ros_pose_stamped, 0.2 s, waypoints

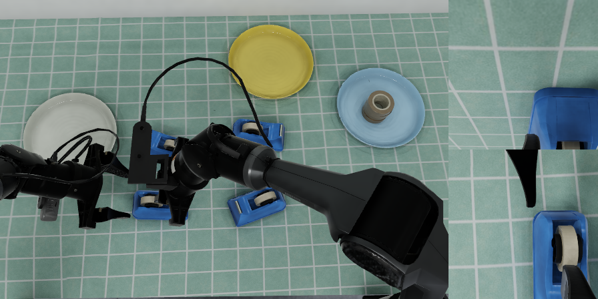R 216 82 87, 2 46 -89, 100 -5 0, 23. L 219 156 56, -2 -61 -80, 100 -4 0, 70. Camera -1 0 858, 35 -3 -93, -3 -100 3
right_pose: {position: {x: 0.2161, y: 0.0818, z: 0.0873}, orientation: {x: -0.704, y: -0.670, z: -0.171, w: 0.163}}
right_gripper: {position: 0.0231}
left_pose: {position: {x: 0.2188, y: 0.1563, z: 0.0559}, orientation: {x: 0.683, y: 0.657, z: -0.229, w: 0.223}}
left_gripper: {position: 0.0703}

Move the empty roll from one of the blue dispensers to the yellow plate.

right_pose: {position: {x: 0.2112, y: 0.0869, z: 0.0773}, orientation: {x: -0.705, y: -0.669, z: -0.172, w: 0.162}}
right_gripper: {position: 0.0218}
left_pose: {position: {x: 0.2135, y: 0.1464, z: 0.0459}, orientation: {x: 0.684, y: 0.655, z: -0.229, w: 0.225}}
left_gripper: {position: 0.0697}
